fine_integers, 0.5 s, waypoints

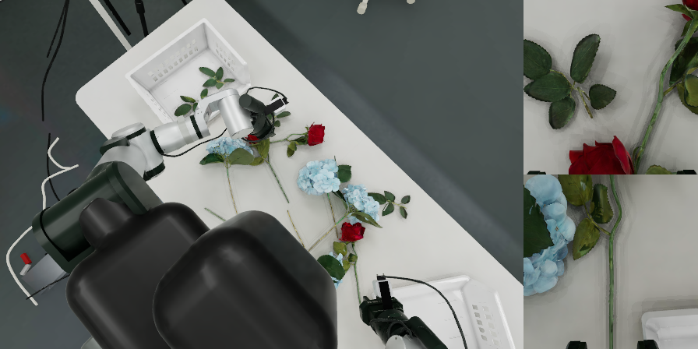R 245 -363 139, 19 24 -95, 80 -60 1, 27. L 403 262 117, 40 -11 -91, -23 -97 1, 70. Camera 153 20 1056, 13 13 -98, 72 -69 0
24493,-36299,13913,-26611,-13362,-4221,2700,40285,26218,11726,29907,-3473,6519,6954

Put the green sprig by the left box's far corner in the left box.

24473,-36285,13918,-26609,-13371,-4217,2632,42337,27695,11035,30194,-2215,6595,7012
